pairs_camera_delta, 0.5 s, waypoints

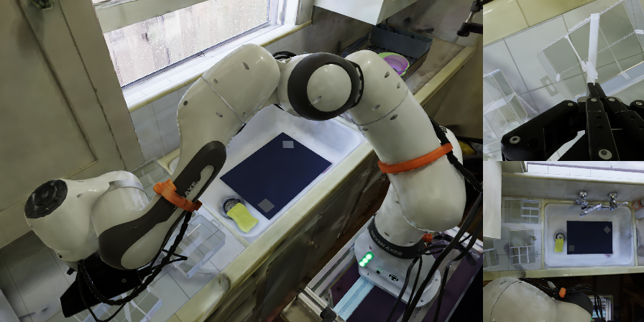R -284 291 720, 4 68 73, -91 32 -25, 1. Camera 868, 0 -69 -73

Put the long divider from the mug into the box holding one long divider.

position x=-32 y=+28 z=-5 rotation rx=-0.2 ry=-0.5 rz=+1.9 grip=-1
